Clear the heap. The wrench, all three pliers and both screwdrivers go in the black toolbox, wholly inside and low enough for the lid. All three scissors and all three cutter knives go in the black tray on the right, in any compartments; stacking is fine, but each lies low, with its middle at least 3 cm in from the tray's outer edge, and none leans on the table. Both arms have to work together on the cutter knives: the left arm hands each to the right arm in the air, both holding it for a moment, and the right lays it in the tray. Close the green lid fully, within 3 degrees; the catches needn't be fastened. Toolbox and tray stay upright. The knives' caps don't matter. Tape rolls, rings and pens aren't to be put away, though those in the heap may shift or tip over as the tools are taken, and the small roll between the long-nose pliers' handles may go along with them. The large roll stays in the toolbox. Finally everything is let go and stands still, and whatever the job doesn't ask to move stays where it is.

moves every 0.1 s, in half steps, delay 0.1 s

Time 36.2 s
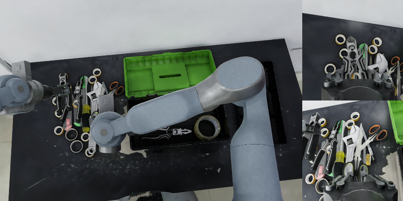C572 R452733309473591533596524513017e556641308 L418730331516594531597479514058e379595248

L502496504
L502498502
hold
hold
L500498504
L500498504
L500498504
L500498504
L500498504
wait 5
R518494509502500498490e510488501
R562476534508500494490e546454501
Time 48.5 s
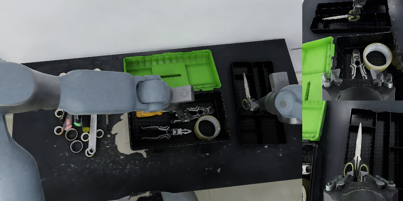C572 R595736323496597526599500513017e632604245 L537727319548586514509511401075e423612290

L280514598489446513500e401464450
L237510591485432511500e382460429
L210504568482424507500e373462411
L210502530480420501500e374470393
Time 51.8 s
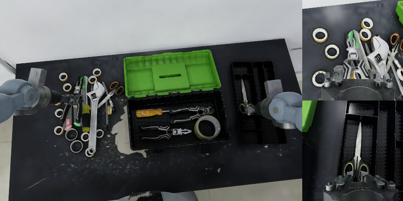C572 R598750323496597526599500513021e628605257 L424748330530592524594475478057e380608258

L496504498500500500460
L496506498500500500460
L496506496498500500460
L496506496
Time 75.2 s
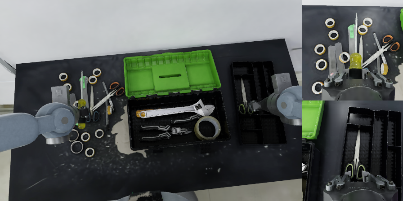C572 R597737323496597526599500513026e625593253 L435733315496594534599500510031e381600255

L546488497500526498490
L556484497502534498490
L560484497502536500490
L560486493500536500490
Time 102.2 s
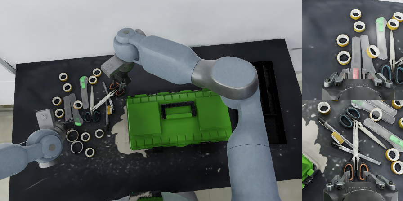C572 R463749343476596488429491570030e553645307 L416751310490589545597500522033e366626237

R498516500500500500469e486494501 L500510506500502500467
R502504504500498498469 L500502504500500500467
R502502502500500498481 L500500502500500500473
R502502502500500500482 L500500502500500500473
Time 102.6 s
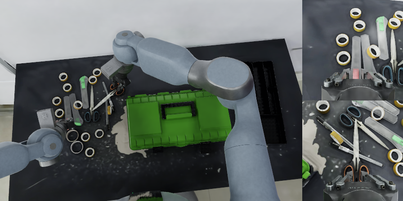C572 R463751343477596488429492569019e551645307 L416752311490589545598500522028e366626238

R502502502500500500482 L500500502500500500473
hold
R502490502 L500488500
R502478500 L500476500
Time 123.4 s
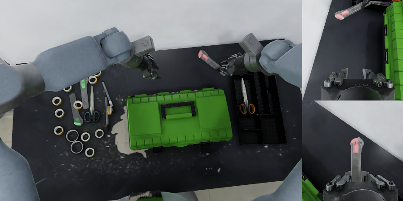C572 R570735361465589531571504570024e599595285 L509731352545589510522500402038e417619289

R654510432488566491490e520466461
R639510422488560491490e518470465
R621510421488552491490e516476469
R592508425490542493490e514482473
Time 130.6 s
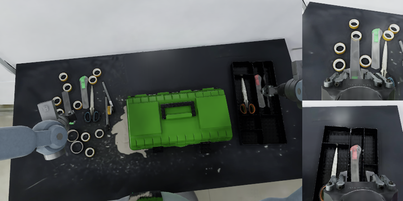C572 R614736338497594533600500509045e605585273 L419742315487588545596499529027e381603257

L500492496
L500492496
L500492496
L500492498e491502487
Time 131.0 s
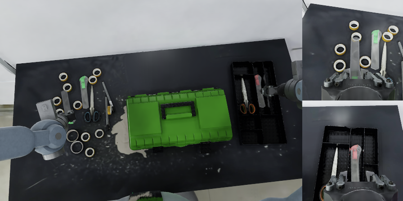C572 R614737338497594533600500509045e605585273 L419741315487588545596499529027e381601255

L500492498e491502487
L502490500
L502490500
L500490498
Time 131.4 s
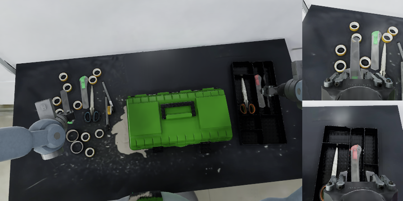C572 R614737338497594533600500509045e605585273 L419739315487588545596500529027e380601253

L500490498
L500490498
L500492496
L500494496
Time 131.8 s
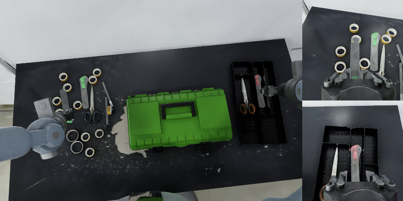C572 R613737338497594533600500509045e605585273 L419737315487588545596499529027e379600252

L500496496
hold
hold
hold
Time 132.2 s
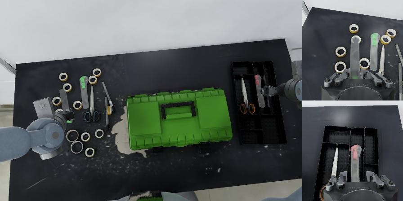C572 R613737338497594533600500509045e605585273 L419736315487588545596499529027e379599252

L506500508500504500490e502500504
L524494539506514498490e507500514
L549486583514530497490e517502527
L576482610518542497490e524506539
L603478626520554497490e531512550
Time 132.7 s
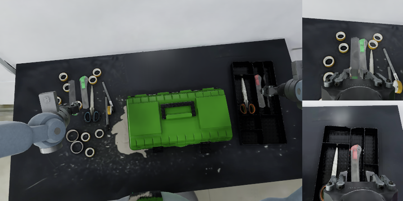C572 R614737338497594533600500509045e605585273 L427734326496585552599496513027e382600255

L631476627520564497490e539516558
L648478614518570499490e545522563
L661482595514574501490e550528565
L664490571510574503490e556534565
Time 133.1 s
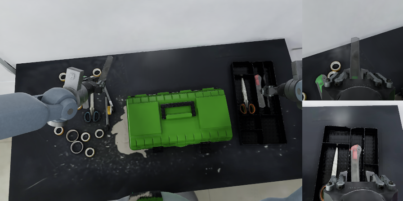C572 R614737338497594533600500509045e605585273 L458730348527578556592496462027e390603267

L658498549506574506490e560540565
L643510530501570510490e563544562
L623516519499560512490e563548556
L604520508497552512490e561550549
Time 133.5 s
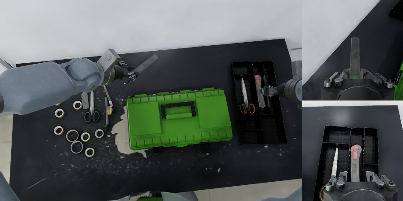C572 R614737338497594533600500509045e605585273 L491731355549579536558501419027e402611280

L586522503495544514490e560550541
L566522504493536514490e556548535
L552518503493528512490e550544529
L534516504493518510490e541536520
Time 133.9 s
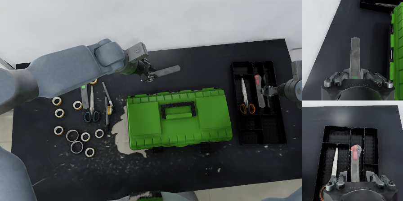C572 R614737338497594533600500509045e605585273 L508735353549586516529501404027e414621288

L526512501496512508490e531528514
L514508503498506504490e518518507
L508502502e508508502
hold
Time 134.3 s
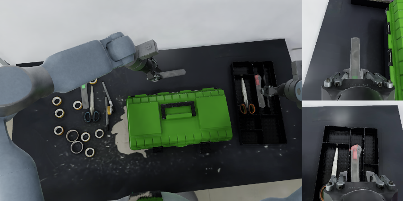C572 R614737338497594533600500509045e605585273 L512738353546588510521500402027e420625291

hold
hold
hold
hold
hold
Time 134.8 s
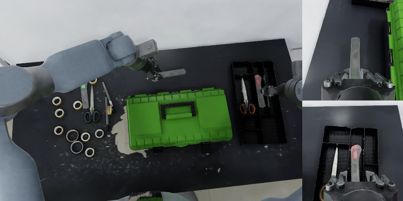C572 R614737338497594533600500509045e605585274 L512737353546588510521500402027e420626291

hold
R491494516502494500500e494500506
R465480560510474499500e479500521
R424464614520448499500e460504540
R372454639524426501500e443510555
R324458630522410501500e430516564
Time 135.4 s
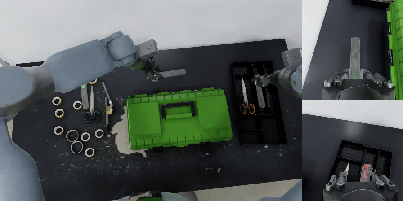C572 R600731353486591539593499536045e599586279 L512738353546588510521500402027e420626291

R284468598518396503500e418526570
R269484549510390503500e414536567
R282504500502390500500e414544563
R312516465496398500500e419548556
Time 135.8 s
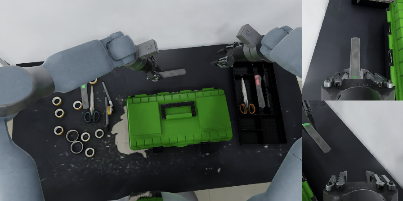C572 R555726367457587524540495591045e583590292 L512738353546588510521500402027e420626291

R359522450492412498500e429546544
R404520455494434498500e446538531
R447512477498462498500e467524518
R482506493500486500500e490512507
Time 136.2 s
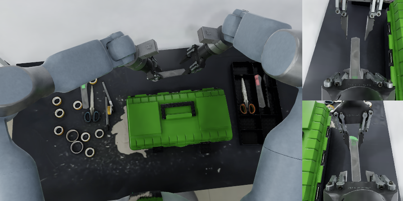C572 R528730357453588492483500599045e569598300 L512738353546588510521500402027e420626291

R498502504
R502502502
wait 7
R496510502
R490520503
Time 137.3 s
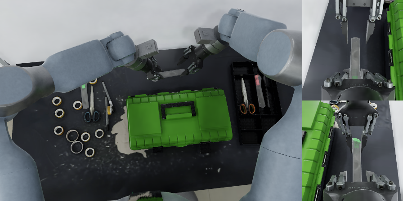C572 R527731356453588491480500598045e568600301 L512738353546588510521500402027e420626291

R486524501
R486516501
R488514499
R488514499e512514503
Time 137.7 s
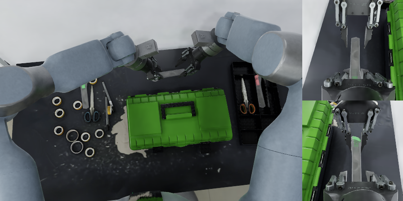C572 R525735357453588491480500598045e567603302 L512738353546588510521500402027e420626291

R488516499e514516503
R490512501
R494506500500500500460
R498502500500500498460
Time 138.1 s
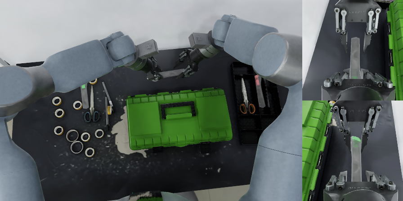C572 R523737356453588491480500598039e569605303 L512738353546588510521500402027e420626291

R498500502500500498467
R496500500500500500477
R498500500500500500477
R498500500500500500477
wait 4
L500500500500500500514
L500500500500500500511
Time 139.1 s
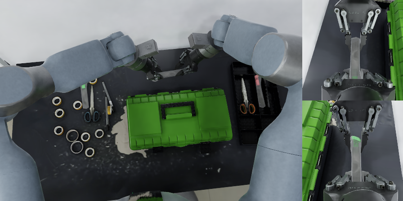C572 R523738356453588491480500598024e568605303 L512738353546588510521500402028e420626291

L500500500500500500509
hold
hold
hold
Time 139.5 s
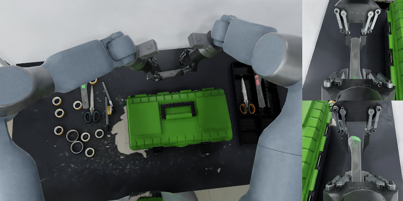C572 R523738356453588491480500598024e568605303 L512738353546588510521500402037e420626291

hold
L498494498
L494490498
L492488500
Re514504499 L492490500
Re516506499 L494490498
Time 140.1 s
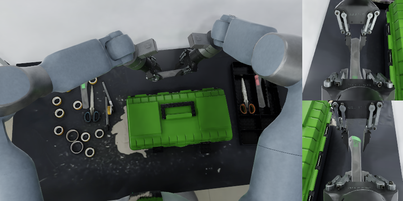C572 R523738356454588491480500598024e568605303 L511736353546588510521500402037e419625291

L494490498
L494492498
L494492498
L492492498e500484498
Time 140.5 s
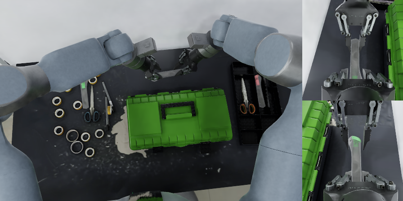C572 R523738356453588491480499598024e570605303 L511734353546588510521500402037e418623290

L492492498e502482498
L492494498
L496494496
Re514506499 L496492498
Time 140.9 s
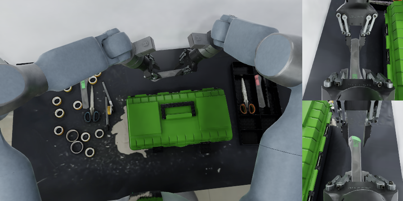C572 R523738356453588491480500598024e570606303 L510732353546588510521500402037e418621290

Re514506499 L492492498
L492492498
L494496498
L496500498
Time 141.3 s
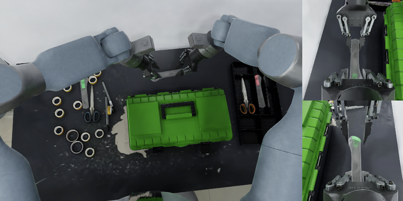C572 R523738356453588491480500598024e572606302 L509731353546588510521500402037e417620290

L496502498
L496502498
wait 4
R502498502500504500490e500498500
R512494509500512502490e506492496
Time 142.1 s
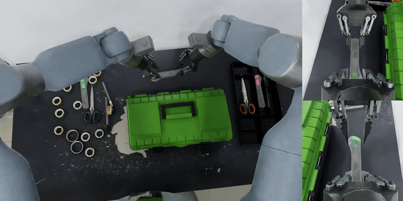C572 R523738356453588491480500598024e572606302 L509731353546588510521500402037e417619289

R525488519502526504490e515482491
R546486529502538504490e523474485
R564484530500548504490e527468481
R584482533502558502490e531462476
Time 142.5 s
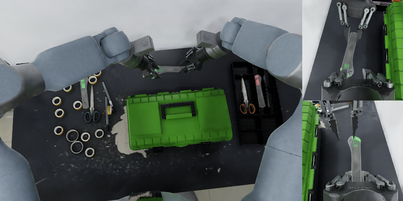C572 R529736361450587502503499600024e575602300 L509731353546588510521500402037e417619289

R606482530502566500490e536456470
R627486519498574500490e538458468
R648490506498578500490e538460464
R663496487496578498490e538460462
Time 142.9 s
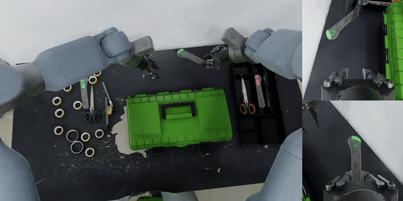C572 R553732368457586527552499585024e582594294 L509731353546588510521500402037e417619289

R670502463492578496490e538464460
R667504445490578495490e538466460
R654508424488574495490e536470460
R635512411488566497490e532476464
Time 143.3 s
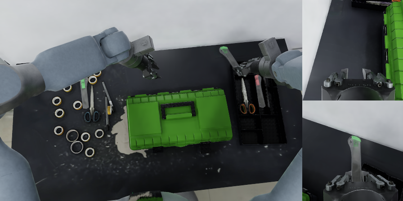C572 R588733360481589542591500542024e590587287 L509731353546588510521500402037e417619289

R611514406488558497490e528480467
R589512413488548497490e522484473
R558508431490534499490e515488479
R534504460494520500490e511494487
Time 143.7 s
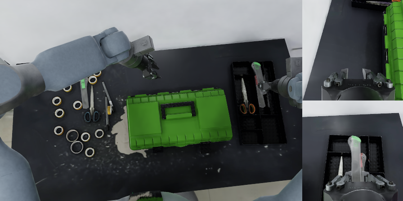C572 R610736342498593538600500504024e595584281 L509731353546588510521500402037e417619289

R513500485498508500490e504496494
R504498498
hold
R504498502
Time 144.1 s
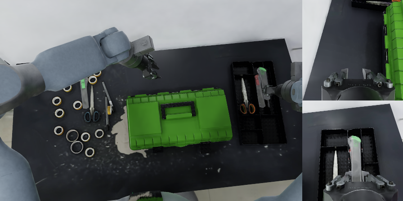C572 R613736339501593536600500498024e596583279 L509731353546588510521500402037e417619289

R504498502
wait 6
L500498500e500498500
L500496500500494496500e494492498
L500492502503488490500e486486493
L496488504505484488500e479478489
L488488503505476486500e475474485
L480486507505468484500e471470480
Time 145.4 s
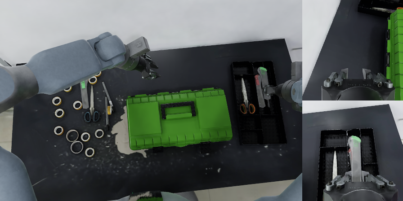C572 R613736339501593536600500498024e596583279 L508729354551584517532499405037e414616287

L462488506503462484500e467468476
L444490507501454484500e465466474
L419498508501444488500e464464470
L396506500498438492500e464466468
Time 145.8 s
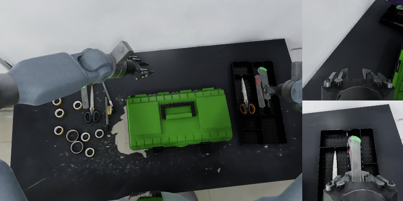C572 R613736339501593536600500498024e596583279 L498727357552577536562495421037e407610282

L377514485492436496500e464466466
L357522470490432501500e464468464
L348526453488432505500e468472464
L350532432486434507500e470474466
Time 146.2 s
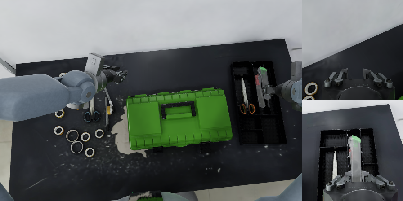C572 R613736339501593536600500498024e596583279 L469731354529579554592491463037e399604275

L356530420485440511500e474478468
L375528409483448511500e477482473
L399520414483456509500e481484475
L428514432488468507500e487488481
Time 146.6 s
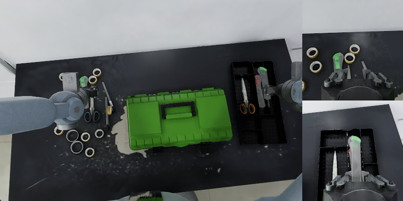C572 R613736339501593536600500498024e596583279 L439737338500587550600496507037e394600269

L460504462494482504500e493494490
L485500485498494502500e496496496
L496498500
hold
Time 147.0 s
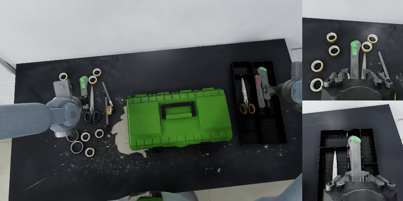C572 R613736339501593536600500498024e596583279 L431739330492589545598500518037e392599267

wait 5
L500510506
L499520512
L497522514
R500508500 L497520516e484536501
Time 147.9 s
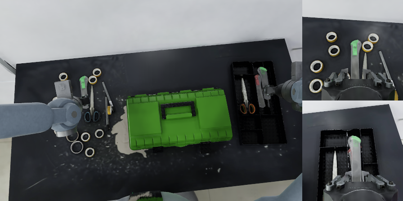C572 R613736339501593536600500498024e597583279 L431742331492589545598500518037e393601269

R500516500e520514495 L497524516e480540501
R498520498e524518495 L495528514
R498520498 L497524516
R498524500 L497520518
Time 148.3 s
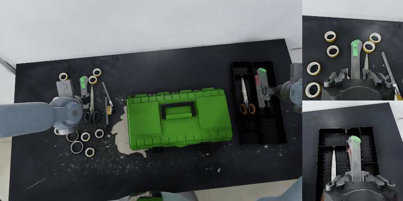C572 R613739339501593536600500497024e599585279 L430747333492589545598500518037e391607270

R498528500 L497520516e494528504
R498530498 L497520516e490528501
R498528500 L497520510
R500526500 L499516510
